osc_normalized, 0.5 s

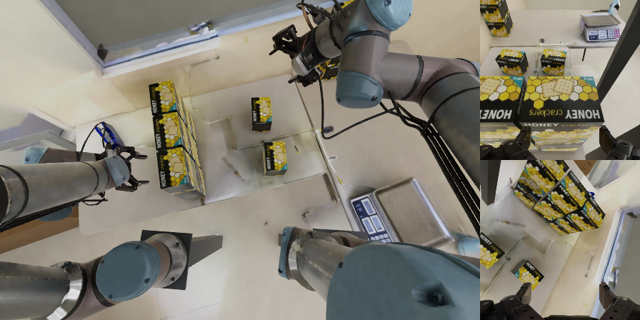R 524 -96 627, 31 45 -84, 59 60 54, 88. L 287 360 404, 11 -61 -79, -98 -19 1, 88. Camera 83 1 1175, 29 4 -96, -1 -100 -4

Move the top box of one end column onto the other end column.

[-0.252, 0.647, -0.436, 0.187, 0.357, -0.176, -1.00, 0.000, 0.000, 0.000, 0.000, 0.000, 0.000, -1.00]
